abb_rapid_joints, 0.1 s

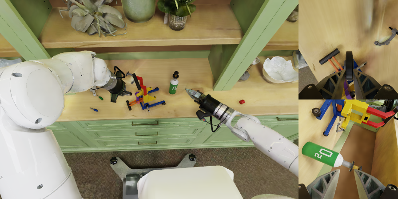R joints -71 -21 37 -94 -55 -8 -29, 518 -164 132, 71 70 -8, -20 31 93, 28. L joints -42 -79 85 -87 105 17 28, 533 155 118, 26 -27 -93, 93 -20 32, 11. Camera 85 53 809, 50 -2 -87, -5 -100 0
T_ROB_R: MoveAbsJ [-71.3,-21.4,36.7,-94.3,-54.6,-7.6,-29.5], vmax, fine, tool0;
T_ROB_R: g_MoveTo 27.7;
T_ROB_L: MoveAbsJ [-42.2,-78.6,85.4,-86.9,104.9,16.8,28.1], vmax, fine, tool0;
T_ROB_L: g_MoveTo 11.5;

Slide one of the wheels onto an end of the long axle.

T_ROB_R: MoveAbsJ [-72.6,-21.9,37.1,-98.6,-46.5,-6.4,-24.0], vmax, fine, tool0;
T_ROB_R: g_MoveTo 27.3;
T_ROB_L: MoveAbsJ [-35.6,-77.7,82.2,-74.3,96.7,15.4,39.4], vmax, fine, tool0;
T_ROB_L: g_MoveTo 0.0;
